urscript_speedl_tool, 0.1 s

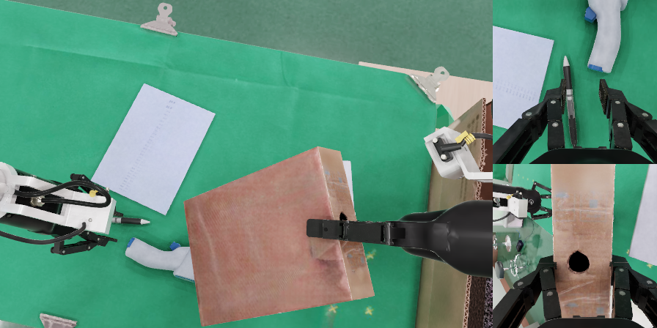R 97 607 111, -75 64 17, 66 74 13, 47. L -219 825 153, 38 92 -1, -18 6 -98, 37. Camera 895, 0 95 30, 100 0 0

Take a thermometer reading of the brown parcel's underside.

speedl(in_tool([-0.006, -0.005, -0.004, 0.00, 0.00, 0.00]), a=5) # right
rq_move(253) # right
speedl(in_tool([0.168, 0.097, 0.086, -0.06, 0.10, 0.59]), a=5) # left
rq_move(117) # left
